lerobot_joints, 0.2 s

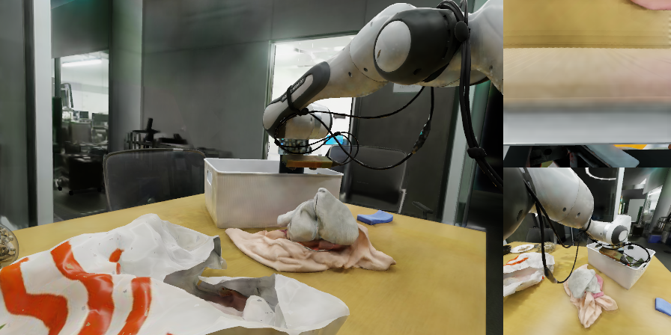R joints -18 40 -8 -78 5 118 3, 667 -294 34, -1 1 -100, 50 86 0, 84. Camera 98 476 292, 68 -72 -14, -72 -69 7
{"j1.pos": -18.0, "j2.pos": 40.2, "j3.pos": -8.0, "j4.pos": -78.1, "j5.pos": 5.1, "j6.pos": 118.5, "j7.pos": 3.2, "grip.pos": 100}

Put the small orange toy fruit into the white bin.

{"j1.pos": -18.3, "j2.pos": 39.8, "j3.pos": -7.8, "j4.pos": -78.3, "j5.pos": 5.2, "j6.pos": 118.2, "j7.pos": 3.4, "grip.pos": 100}
